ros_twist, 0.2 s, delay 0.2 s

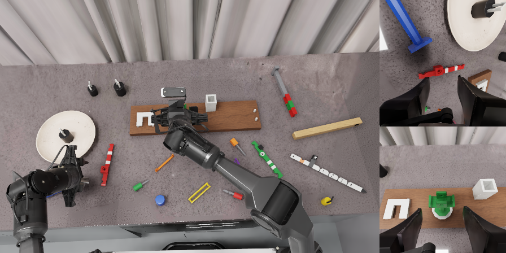R 421 30 130, 71 1 -70, 2 -100 0, 60. L 247 307 102, 44 -12 -89, 89 -5 45, 42. Camera 2 9 852, 45 -1 -89, -3 -100 0

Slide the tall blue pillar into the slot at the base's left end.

right_twist: {linear: {x: 0.000, y: 0.000, z: 0.000}, angular: {x: 0.00, y: 0.00, z: 0.00}}
right_gripper: {position: 0.061}
left_twist: {linear: {x: -0.066, y: 0.046, z: -0.045}, angular: {x: -0.25, y: 0.11, z: 0.58}}
left_gripper: {position: 0.042}
